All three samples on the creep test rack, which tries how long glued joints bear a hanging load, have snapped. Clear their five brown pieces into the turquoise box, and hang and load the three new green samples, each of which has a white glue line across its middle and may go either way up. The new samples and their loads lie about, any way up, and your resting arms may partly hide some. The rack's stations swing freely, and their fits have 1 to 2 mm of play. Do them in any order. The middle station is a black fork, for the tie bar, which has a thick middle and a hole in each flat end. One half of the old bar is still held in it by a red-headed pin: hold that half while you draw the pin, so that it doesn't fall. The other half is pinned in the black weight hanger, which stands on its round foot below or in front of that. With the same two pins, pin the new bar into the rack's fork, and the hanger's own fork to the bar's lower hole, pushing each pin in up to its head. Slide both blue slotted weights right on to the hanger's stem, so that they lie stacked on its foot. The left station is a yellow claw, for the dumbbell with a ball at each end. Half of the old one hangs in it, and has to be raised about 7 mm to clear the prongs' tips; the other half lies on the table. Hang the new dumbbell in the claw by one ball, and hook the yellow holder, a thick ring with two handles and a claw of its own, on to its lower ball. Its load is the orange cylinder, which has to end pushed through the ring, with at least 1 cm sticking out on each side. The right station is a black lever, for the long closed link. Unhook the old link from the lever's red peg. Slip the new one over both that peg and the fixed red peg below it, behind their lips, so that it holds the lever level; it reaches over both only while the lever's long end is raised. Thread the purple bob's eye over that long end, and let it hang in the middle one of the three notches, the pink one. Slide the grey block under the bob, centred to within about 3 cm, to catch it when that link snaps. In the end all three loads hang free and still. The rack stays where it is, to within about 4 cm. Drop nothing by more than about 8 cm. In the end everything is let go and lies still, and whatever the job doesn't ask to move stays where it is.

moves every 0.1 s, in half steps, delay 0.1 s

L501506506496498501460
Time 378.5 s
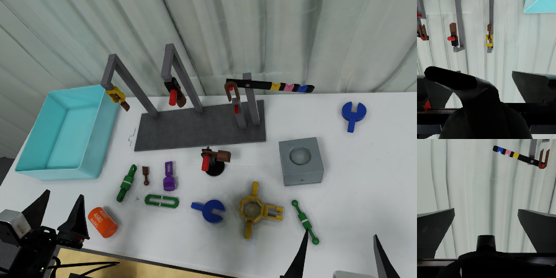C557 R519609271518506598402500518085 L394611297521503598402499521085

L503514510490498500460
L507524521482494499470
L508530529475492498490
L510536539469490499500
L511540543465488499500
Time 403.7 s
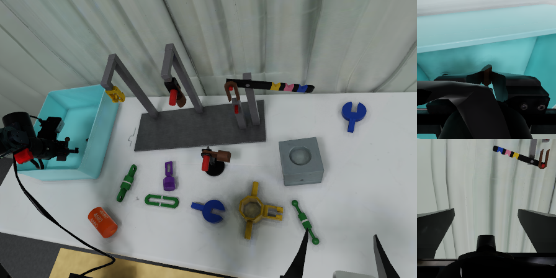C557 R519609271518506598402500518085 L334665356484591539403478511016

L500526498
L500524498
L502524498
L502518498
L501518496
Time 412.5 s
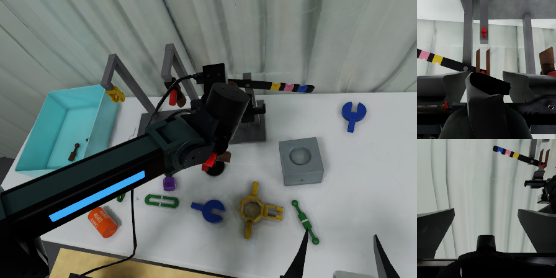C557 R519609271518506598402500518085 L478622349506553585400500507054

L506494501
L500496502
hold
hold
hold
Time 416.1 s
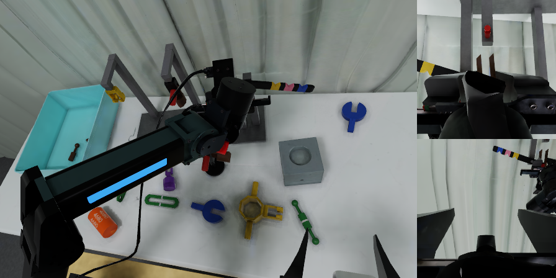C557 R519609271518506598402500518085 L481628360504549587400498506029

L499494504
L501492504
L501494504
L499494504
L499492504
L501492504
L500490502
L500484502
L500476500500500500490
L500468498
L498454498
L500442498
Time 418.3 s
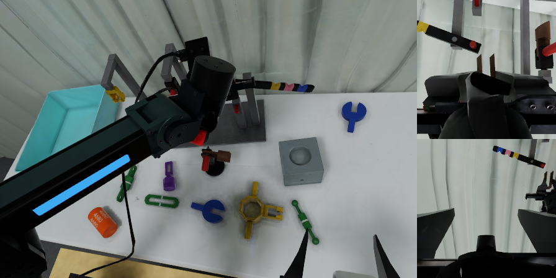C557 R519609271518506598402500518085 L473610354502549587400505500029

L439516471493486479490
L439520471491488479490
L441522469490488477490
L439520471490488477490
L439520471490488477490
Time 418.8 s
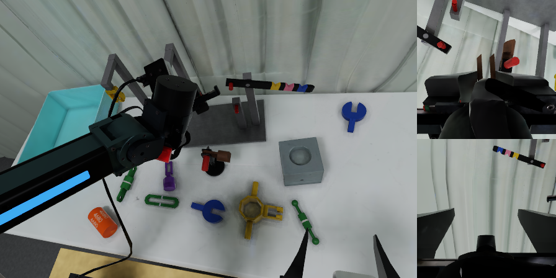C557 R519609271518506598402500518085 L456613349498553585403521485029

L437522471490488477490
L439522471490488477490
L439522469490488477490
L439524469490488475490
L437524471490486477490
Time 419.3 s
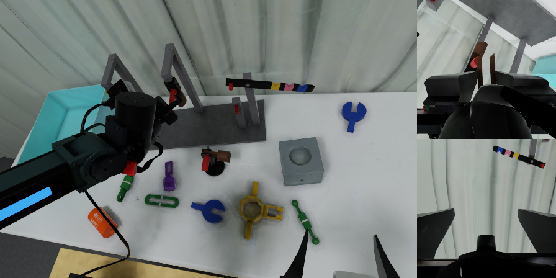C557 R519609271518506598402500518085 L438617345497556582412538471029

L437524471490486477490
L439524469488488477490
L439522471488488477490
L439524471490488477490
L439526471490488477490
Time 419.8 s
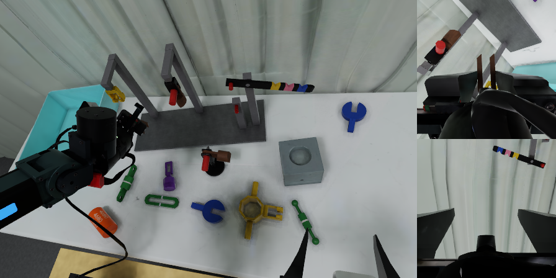C557 R519609271518506598402500518085 L421621340496561579425551457029

L441524473490490477490
L441522487490488475490
L441524497488488475490
L449524500488490477490
L457524513490490477490
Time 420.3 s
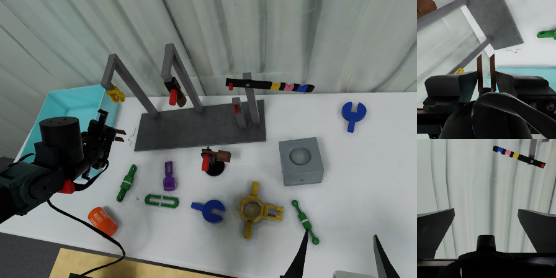C557 R519609271518506598402500518085 L402626340497566575445562444029

L460524528490490477490
L459526537490490477490
L462522540490490477490
L464522544490490477490
L464522544490490477490
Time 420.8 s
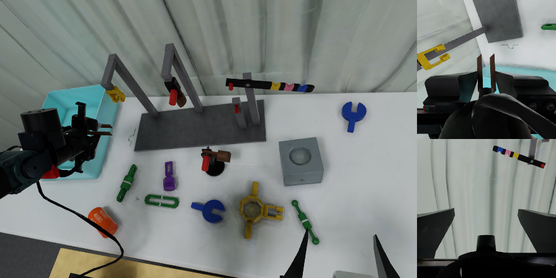C557 R519609271518506598402500518085 L390629349499568573462567436029

L483520523489494483490
L483520523489494483490
L477522532489494479490
L462526540488490477490
L483522521489494483490
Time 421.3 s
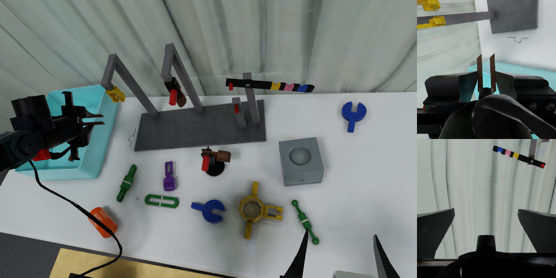C557 R519609271518506598402500518085 L378633361501571571481569431029

L485522522489494483490
L478524532489492479490
L464528542488488475490
L483524521487494484490
L487522520489496481490
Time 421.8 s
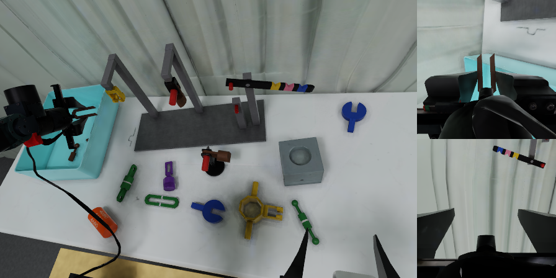C557 R519609271518506598402500518085 L368636371503573568497569427029

L480524531489494479490
L466528542488488475490
L483526521487492482490
L489524520487494482490
L483526533487492478490
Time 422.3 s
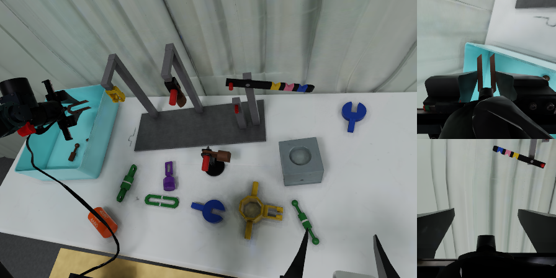C557 R519609271518506598402500518085 L359638381507574567512566426029

L468532541486490476490
L484530517487494482490
L492538515487494482490
L492544528489494479490
L489546524489494481490
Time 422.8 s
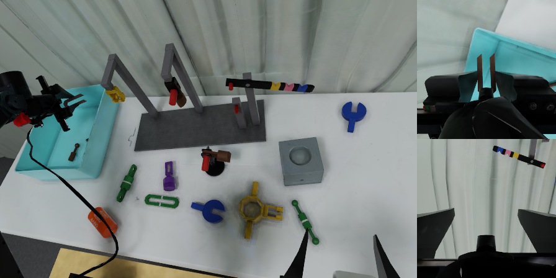C557 R519609271518506598402500518085 L351642390509575566526562426029

L497566507487496484490
L509576503490500487490
L516568500493502491490
L518562497493502495490
L518552497495504497490
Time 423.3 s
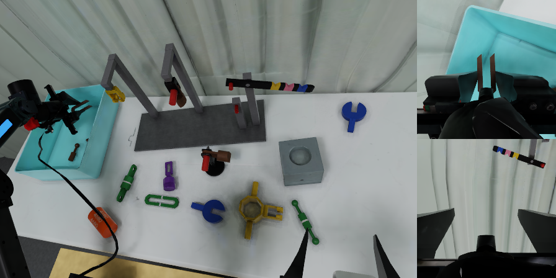C557 R519609271518506598402500518085 L346655393512576563534557425029

L519556495495504497490
L521554491493504495490
L521542493495504497490
L521536493495504497490
L521534493493504497490
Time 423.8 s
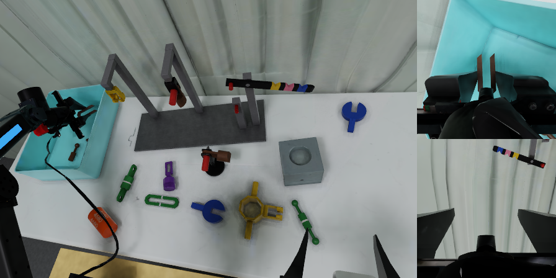C557 R519609271518506598402500518085 L346663394511576564535558426028

L521532491493504495490
L523530490493506495490
L521524493495506497490
L521526491493504497490
L521526491493504497490
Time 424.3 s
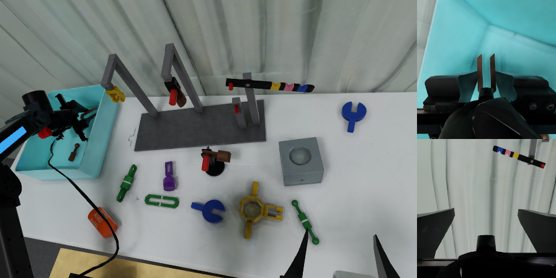C557 R519609271518506598402500518085 L346667394512576564535557426028

L521524491493504497490
L523520490493506497490
L523516490493506497490
L523516490493504497490
L521516491493504497490
L523516490493506497490
L519514491495504497490
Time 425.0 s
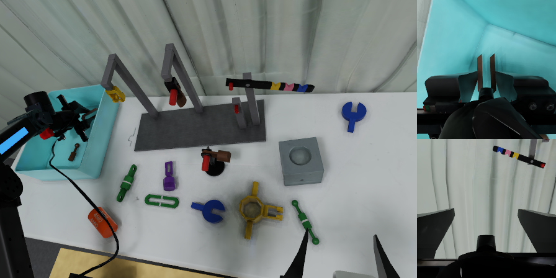C557 R519609271518506598402500518085 L347668394512576563535557425028

L513508494
L506502497
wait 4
L500496502
L500496502
L500496502500500500517
L500496500500500500517
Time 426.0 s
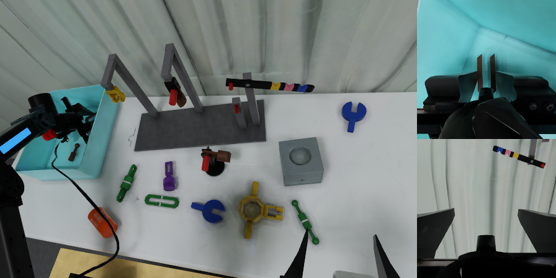C557 R519609271518506598402500518085 L349671392514578562534554423029

L500498500500500500514
hold
hold
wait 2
L500488500
L500474500
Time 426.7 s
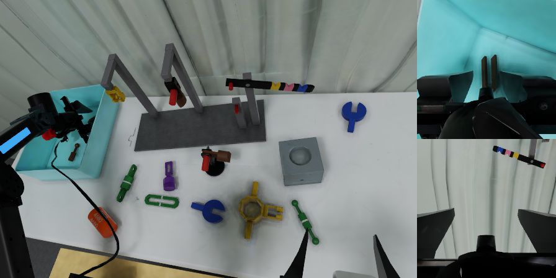C557 R519609271518506598402500518085 L349670392514578561534554423044

L498440500
L498410502
L502398498500504502500
L505400491501506504500
L511428478497516509500
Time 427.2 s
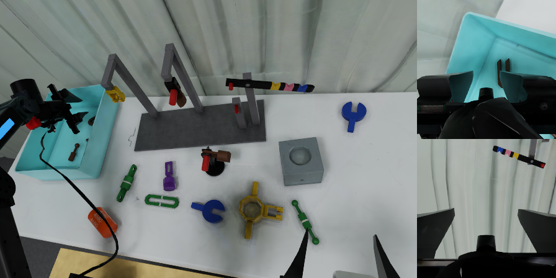C557 R519609271518506598402500518085 L349653393514577562533556424044

L516450473498522512500
L523474468497530519500
L529488463497536521500
L531494463499540522500
L529492463499540522500
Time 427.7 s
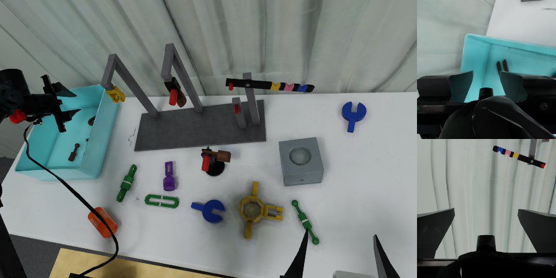C557 R519609271518506598402500518085 L354643386518580557507557418044

L527490466501540522500
L529490463501542522500
L529494463503542520500
L527494464503542520500
L527498466503542520500
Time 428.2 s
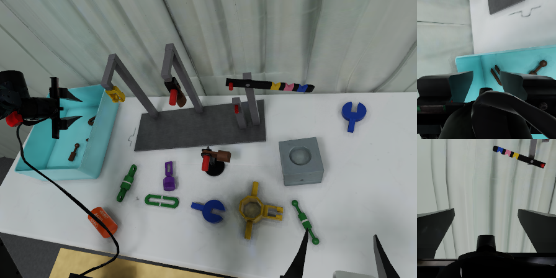C557 R519609271518506598402500518085 L361641377523583551473556422044

L529502465503542520500
L529506465505542517500
L529508465505544517500
L527506466505544517500
L529506465507544517500
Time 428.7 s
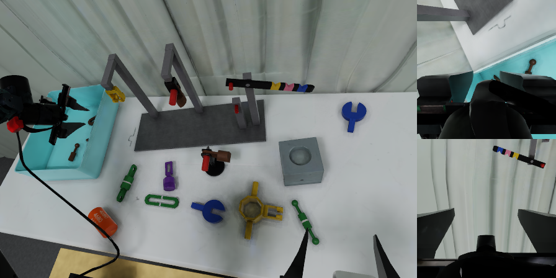C557 R519609271518506598402500518085 L366642370527585545445552435044

L529506465506544515500
L529506467506544515500
L527506468508542515500
L529506465508544513500
L529504467508544513500
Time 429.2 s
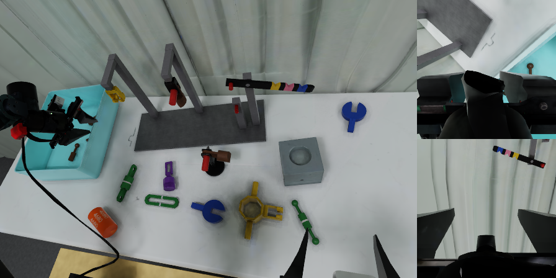C557 R519609271518506598402500518085 L373644361531587539421546459044

L529504467508544511500
L531506465508544511500
L529508465508544511500
L529506465509544509500
L531504465509546509500
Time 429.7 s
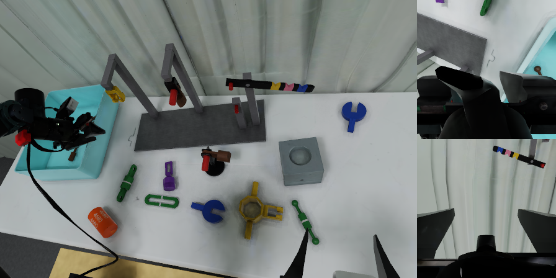C557 R519609271518506598402500518085 L379646353535588532408539491044

L531504467509546509500
L531504467509546507500
L531506465509544505500
L529506463509544505500
L531504465511544504500
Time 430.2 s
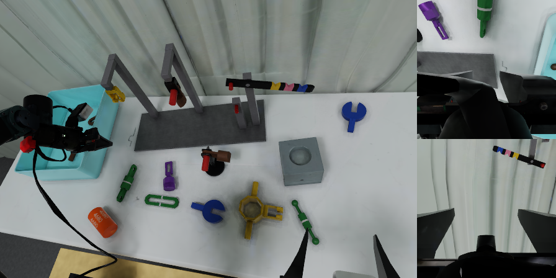C557 R519609271518506598402500518085 L385648345538589525409532525044

L531504465511544504500
L531504465510546502500
L533504467510546502500
L533504465510546500500
L533504463510544500500
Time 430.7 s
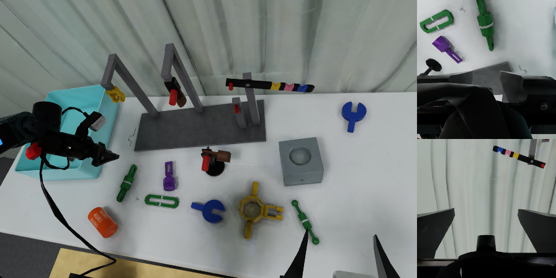C557 R519609271518506598402500518085 L391650337541589518421525557044

L531504463510544498500
L533504465510544498500
L533506465510544498500
L533508463510544498500
L533512463510546497500
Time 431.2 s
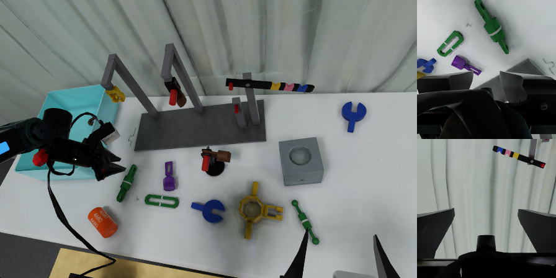C557 R519609271518506598402500518085 L398652330544589510445518581044

L531516465511546494500
L533518465511544494500
L533520465511544494500
L533520465511544494500
L531520465511544492500
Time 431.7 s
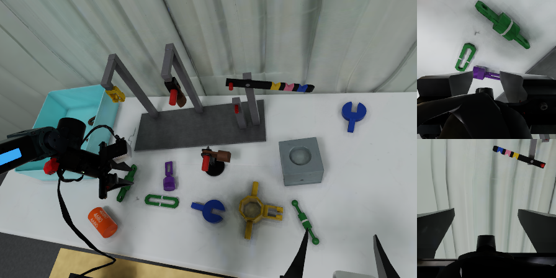C557 R519609271518506598402500518085 L403657322546589502476510597044

L529522467509540493500
L528520471507536493500
L522514474505530493500
L519510477503524493500
L517508479501518494500
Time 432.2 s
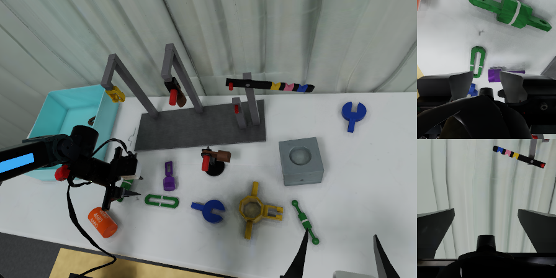C557 R519609271518506598402500518085 L408661316547588495505503600044

L517508481501516494500
L515508481501514492500
L514506486499510492500
L512506486499510494500
L514506484499512494500
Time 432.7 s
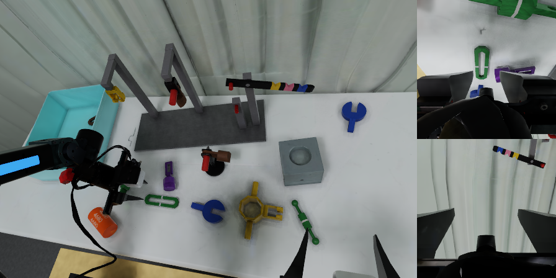C557 R519609271518506598402500518085 L410663314547588492517500599044

L512504486499508494500
L508500489497502494500
L507498491
L507498493495500497500
L507498493
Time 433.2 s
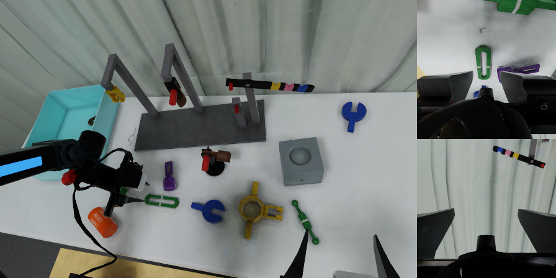C557 R519609271518506598402500518085 L411664313547588491520499598044

L507498493
L505498493
L503498495
hold
hold
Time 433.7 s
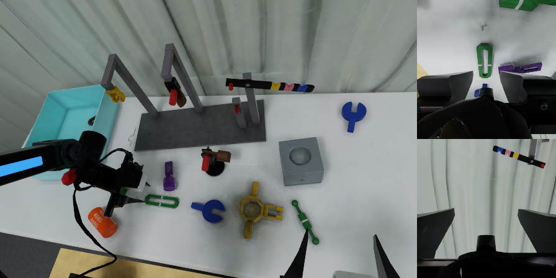C557 R519609271518506598402500518085 L412664312548587490521500598044

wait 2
L502506500
L506512497
L512524496
L517532495
L514524498
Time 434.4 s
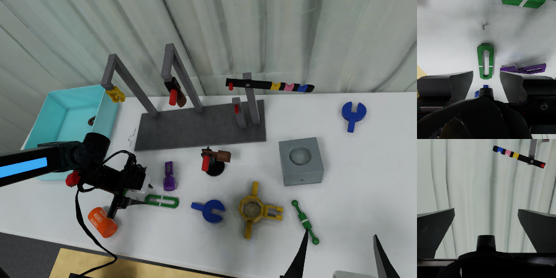C557 R519609271518506598402500518085 L413667311548587489521501598044

L510520500
L508520501
L510522498
L510518498
L506510501
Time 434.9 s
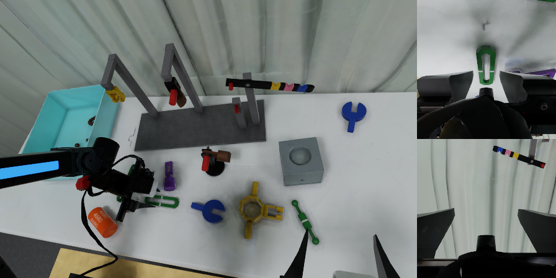C557 R519609271518506598402500518085 L416671311548587489521501598044

L504510499
L504512499
L508516499
L506512499
L504508499
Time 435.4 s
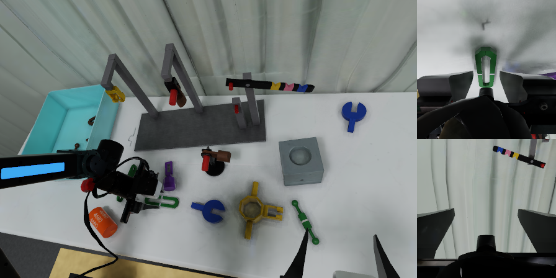C557 R519609271518506598402500518085 L417674310548587489521500598044

L500504502
hold
L500502500500500500460
L500502500502500500460
L500502500502500500470
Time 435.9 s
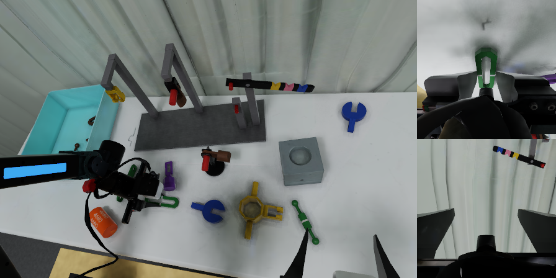C557 R519609271518506598402500518085 L418675310548587489521500598029

L500502502500500500472
L500502500500500500472
L500500500500500500472
hold
hold
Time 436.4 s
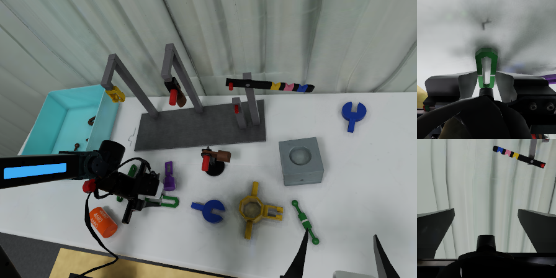C557 R519609271518506598402500518085 L418675310549587489520500598029

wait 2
L500490500
L500480500
L507458503505504503490
L513440506507508505490
L524428514514514512490
L531428518519520517490
L537430519521524521490
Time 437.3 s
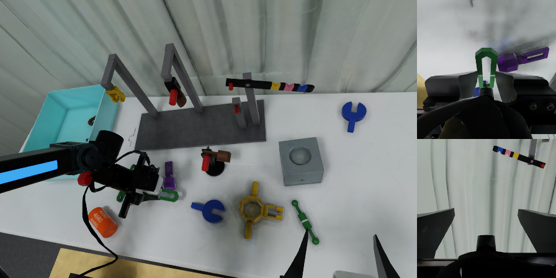C557 R519609271518506598402500518085 L422664312545589493527494596029

L540434522524526523490
L540442524526526524490
L540446524528528524490
L538454527528528524490
L539458529528528524490
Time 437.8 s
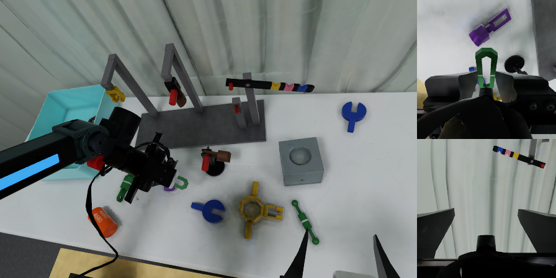C557 R519609271518506598402500518085 L434649319528596505551481584029

L539464529528526524490
L538468527526526526490
L539468529528528526490
L539466529528528526490
L539466530528528524490
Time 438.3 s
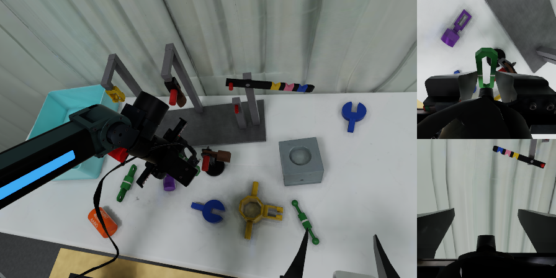C557 R519609271518506598402500518085 L445642324515597519570476567029

L539466530528528524490
L539466530528528526490
L541466530528528526490
L541464530530528526490
L539464530530528526490
